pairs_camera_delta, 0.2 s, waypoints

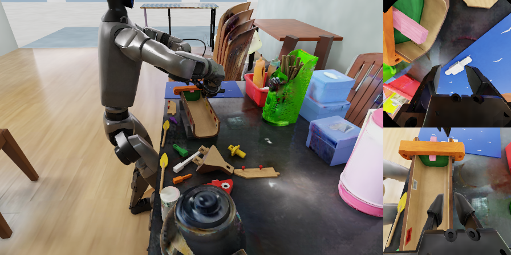R 59 -125 948, -15 27 95, 98 -9 18, 20. L 1 -209 1150, 22 88 42, -68 -17 71, 48. Camera 519, 0 -84 -54

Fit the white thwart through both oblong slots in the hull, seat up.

R: position x=+0 y=+0 z=+0 rotation rx=+0.5 ry=+0.0 rz=-0.3 grip=+1 | L: position x=+5 y=+0 z=+11 rotation rx=+6.1 ry=+10.3 rz=+0.6
